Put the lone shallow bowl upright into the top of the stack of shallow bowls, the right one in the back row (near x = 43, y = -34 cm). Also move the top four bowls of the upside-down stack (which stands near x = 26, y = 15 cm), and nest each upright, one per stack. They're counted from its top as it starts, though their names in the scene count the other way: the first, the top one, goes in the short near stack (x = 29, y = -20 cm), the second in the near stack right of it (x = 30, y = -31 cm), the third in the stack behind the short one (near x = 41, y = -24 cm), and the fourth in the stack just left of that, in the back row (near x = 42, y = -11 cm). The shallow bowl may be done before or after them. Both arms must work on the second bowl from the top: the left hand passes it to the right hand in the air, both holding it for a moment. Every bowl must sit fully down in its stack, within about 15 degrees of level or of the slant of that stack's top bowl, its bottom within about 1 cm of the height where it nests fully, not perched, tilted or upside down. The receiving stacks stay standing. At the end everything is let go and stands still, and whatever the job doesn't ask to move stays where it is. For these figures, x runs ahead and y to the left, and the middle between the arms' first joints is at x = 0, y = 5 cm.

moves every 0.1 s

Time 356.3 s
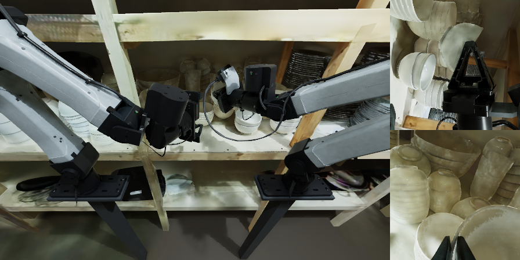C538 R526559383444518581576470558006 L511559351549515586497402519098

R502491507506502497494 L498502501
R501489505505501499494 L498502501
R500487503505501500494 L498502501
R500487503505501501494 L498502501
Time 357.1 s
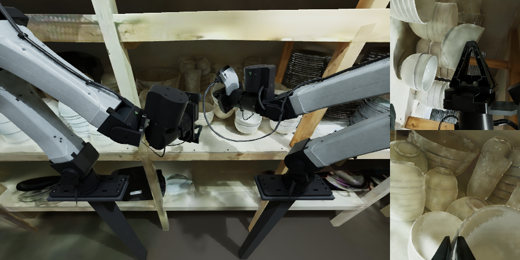C538 R527560383445518582575467558006 L510559351549516586498402519098

R501488503503501501494
R501489503503501501494
R500489503503501501494
R500488503504501502494
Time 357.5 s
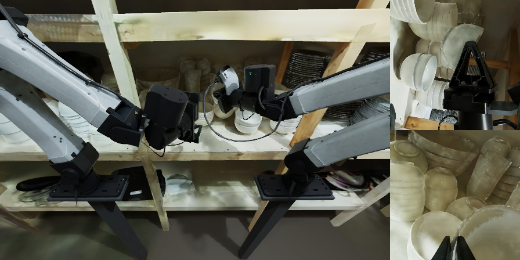C538 R527560383445518582575467558006 L510559351549515586497402519098

R500488503504501502494
R500488503503501502494
R501489502503501501494
R500489502503501501494
R500489503503501501494
R500489503503501501494
R500489502503501501494
R501489502503501501494
R501489503503501501494
R500489503503501501494
R500489503503501502494
R500488502503501502494
R500489502503501501494
R504483516507505496494
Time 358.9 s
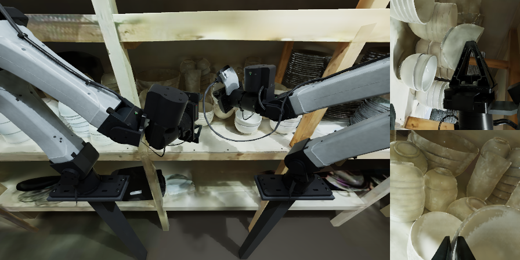C538 R527560384445518582575466557006 L510559351549515586498402519098

R508478530510508492494
R510474540512511489494
R511472542513512489494
R512484541509511488494
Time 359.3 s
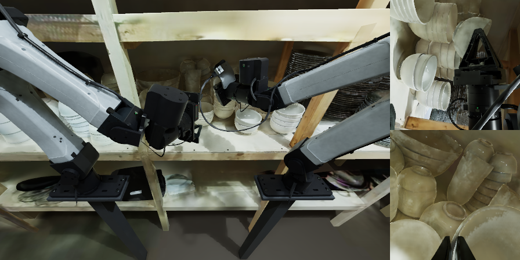C538 R528557395454518587575454549006 L510559351549515586498402519098

R514498541504512487494
R511500529502509491494
R505499524499507493494
R501497523496506495494
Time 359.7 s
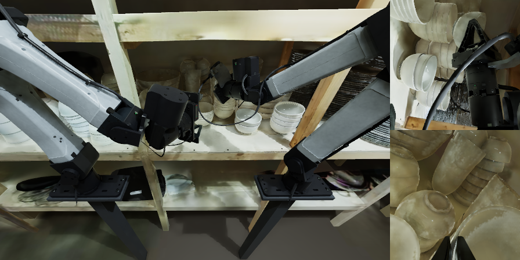C538 R530561404463526589572447545006 L510559351549515586498402519098

R500500524494505496494
R502502521493505498494
R503503516493504500494
R503502513494504502494
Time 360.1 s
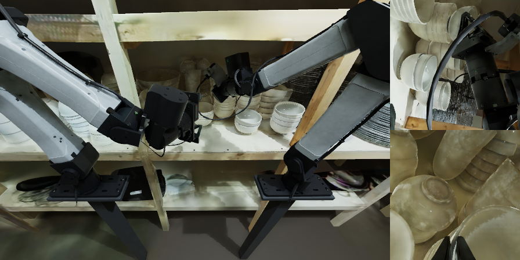C538 R531566409468539586570448549006 L510559351549515586498402519098

R502502510494503503494
R501502509494503504494
R500498507497502504494
R500497507497502504494
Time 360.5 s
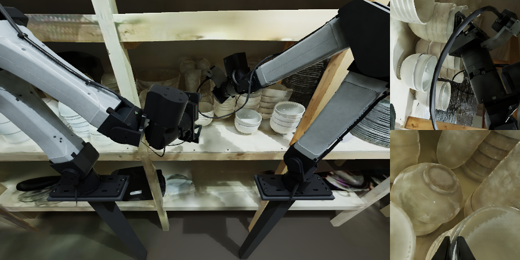C538 R532570410470546583571452552006 L510559351549515586498402519098

R500497507497502504494
R501498507497502503494
R500497506498502503494
R501497507498502503494
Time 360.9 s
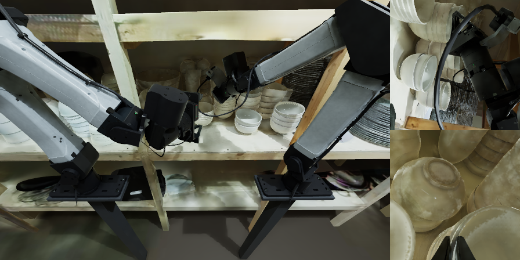C538 R532571411470550581571455554006 L510559351549515586498402519098

R501498508497503503494
R502498509497503503494
R501496507499503503494
R500494506500502503494
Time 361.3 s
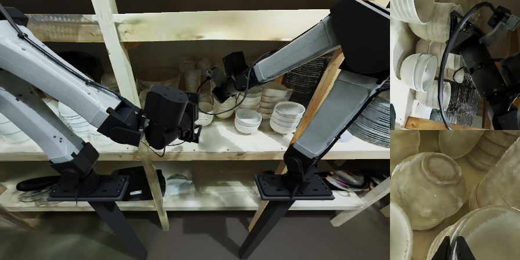C538 R533573412471553580572458555006 L510559351549515586498402519098

R500493505501502502494
R500493505501502502494
R500493505501502502494
R500493505502502502494
R500493505502502502494
R500493504502502502494
R500493504502502502494
R500493504502502502494
R500493505502502502494
R500493505502502502494
R500493504
R500493504
R500493504
R500493504
R500493504
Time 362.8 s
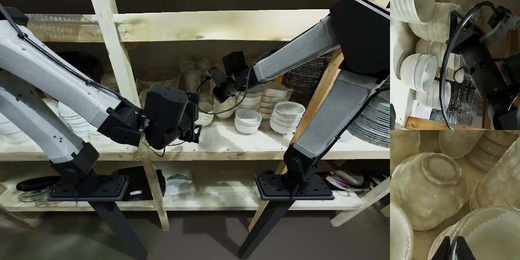C538 R533573412471553580573459555006 L510559351549515586498402519098

R500494504
R501494504
R501496503
R501497502
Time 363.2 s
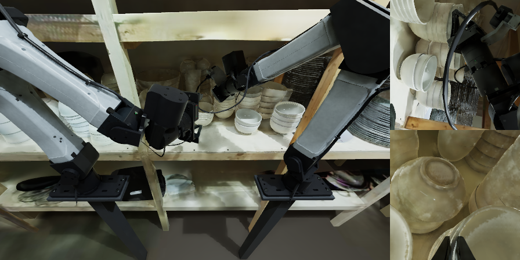C538 R532572412470552580574459554006 L510559351549515586498402519098

R501497502
R501498502
R502498502
R502498502
R502498502501501499518
R502498502501501499518
R501499501500500499513
